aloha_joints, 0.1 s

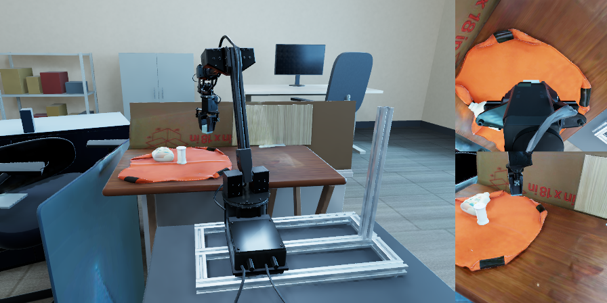R joints 11 18 -5 3 78 58, 357 61 103, 1 0 -100, -76 -65 0, 23. Camera -575 108 316, 95 -11 -30, -12 -99 1
[0.195, 0.308, -0.089, 0.050, 1.361, 1.016, 0.40]

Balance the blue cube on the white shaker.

[0.288, 0.267, -0.029, 0.070, 1.343, 0.986, 0.00]
